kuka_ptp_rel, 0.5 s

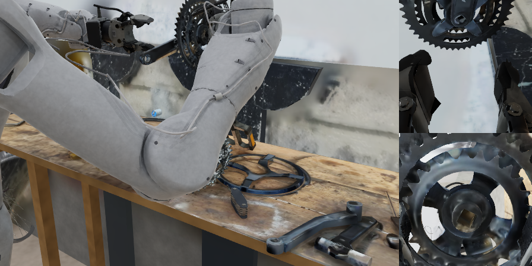R joints -36 -59 71 -91 35 38 52, 540 -82 294, 41 91 -11, -2 -11 -99, 104. L joints -23 -30 26 -103 92 19 29, 475 69 287, 31 -95 -3, 10 6 -99, 53. Camera -110 -767 360, 64 70 -32, 74 -67 0

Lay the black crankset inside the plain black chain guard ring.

R: PTP_REL {A1 -1.10, A2 -2.84, A3 -1.97, A4 -0.60, A5 2.84, A6 -1.33, A7 -3.01}
R: GRIP(63.3)
L: PTP_REL {A1 1.36, A2 -5.48, A3 -1.31, A4 5.62, A5 1.63, A6 4.56, A7 4.03}
L: GRIP(53.7)
